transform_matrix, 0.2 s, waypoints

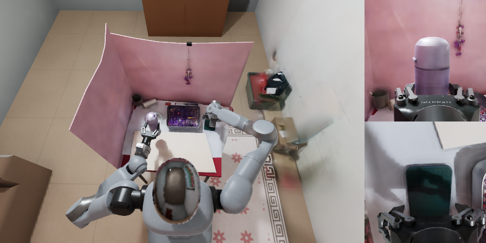R 605 -220 9, 27 -4 -96, 15 99 0, 102. L 469 173 238, 97 -18 -15, -19 -98 0, 69. Camera -84 -18 1294, 47 1 -88, 2 -100 0
right matrix: -0.951 0.149 0.271 0.605 0.144 0.989 -0.037 -0.220 -0.274 0.004 -0.962 0.009; gripper: 0.102
left matrix: 0.146 -0.185 0.972 0.469 -0.032 -0.983 -0.183 0.173 0.989 -0.004 -0.149 0.238; gripper: 0.069

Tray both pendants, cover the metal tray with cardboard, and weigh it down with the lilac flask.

right matrix: -0.953 0.152 0.263 0.605 0.146 0.988 -0.044 -0.221 -0.267 -0.004 -0.964 0.009
left matrix: 0.137 -0.142 0.980 0.482 -0.026 -0.990 -0.140 0.185 0.990 -0.006 -0.139 0.249; gripper: 0.028
